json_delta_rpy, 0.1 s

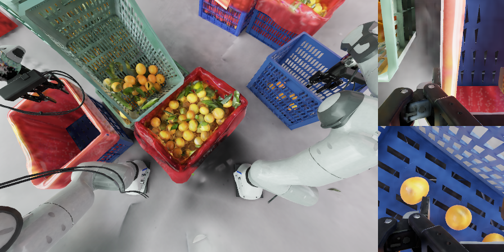R 512 -724 252, -22 22 -95, 30 94 15, 71. L 344 620 425, 0 1 -100, -72 70 1, 60. Camera 67 -2 915, 29 3 -96, 3 -100 -2

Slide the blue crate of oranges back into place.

{"right": {"position": {"x": 0.3, "y": 1.2, "z": 7.5}, "rotation": {"roll": 0.0, "pitch": -0.4, "yaw": 1.6}}, "left": {"position": {"x": 0.9, "y": -0.8, "z": -0.8}}}
